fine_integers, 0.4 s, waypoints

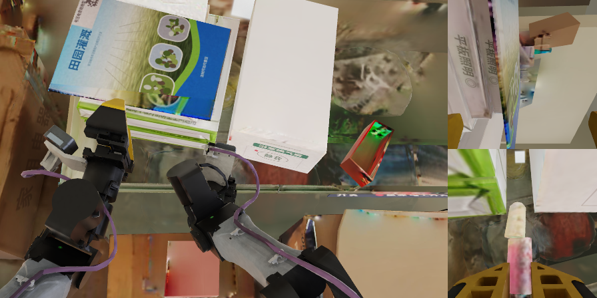R 430 -95 17, 70 -19 -69, -25 -97 0, 11. L 451 77 230, 97 -22 -2, 2 -1 100, 93. Camera 148 -8 856, 37 -12 -92, -5 -99 11
42992,-9464,1712,27743,-3558,11843,1109,45098,7704,23008,13271,10512,10404,9268

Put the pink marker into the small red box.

38881,-11359,12255,27998,-4096,10826,48,45098,7704,23007,13271,10512,10404,9291
